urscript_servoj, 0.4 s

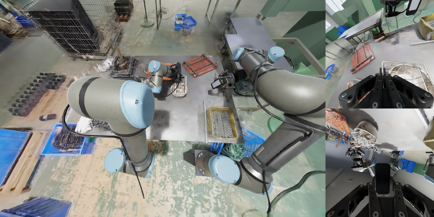R joints -104 -129 -70 -154 144 -15, 497 -320 240, -38 92 -9, -86 -39 -33, 45. L joints -97 -117 -107 -12 51 74, 633 -98 153, 35 -69 -63, -91 -9 -40, 4. Camera 66 6 753, 41 6 -91, 6 -100 -4
servoj([-1.8146, -2.2539, -1.2264, -2.6937, 2.5106, -0.2556]) # right
rq_move(124) # right
servoj([-1.6845, -2.0419, -1.8671, -0.2050, 0.8931, 1.2998]) # left
rq_move(243) # left

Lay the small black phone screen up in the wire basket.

rq_move(241) # right
servoj([-1.6842, -2.0611, -1.8732, -0.1790, 0.8921, 1.2993]) # left
rq_move(247) # left
